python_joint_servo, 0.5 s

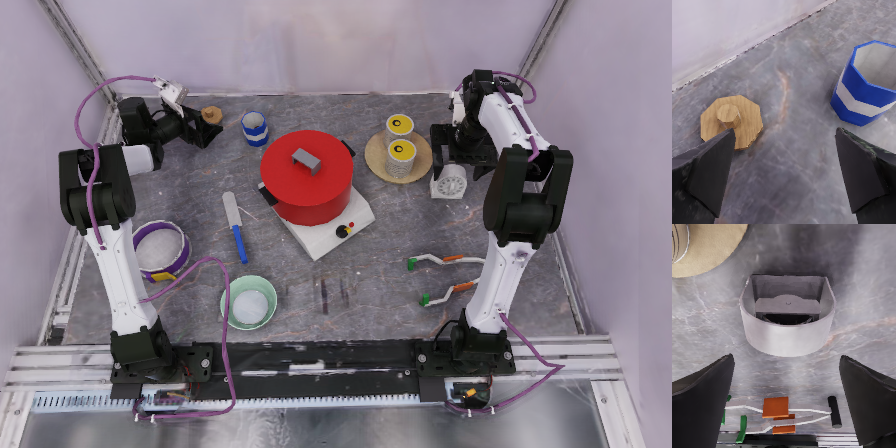R joints -5 120 101 -62 0 -2, 407 -338 96, 16 1 -99, -4 -100 -2, 87. L joints 10 137 88 32 49 11, 604 277 71, 73 -66 -18, -66 -75 5, 83. Camera -150 -31 903, 47 -2 -88, -2 -100 1
right.servo_j([-0.089, 2.089, 1.756, -1.090, -0.008, -0.028])
right.gripper.move(0.087)
left.servo_j([0.169, 2.397, 1.540, 0.552, 0.863, 0.198])
left.gripper.move(0.083)

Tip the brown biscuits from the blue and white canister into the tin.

left.servo_j([0.074, 2.459, 1.519, 0.908, 1.084, 0.054])
left.gripper.move(0.087)
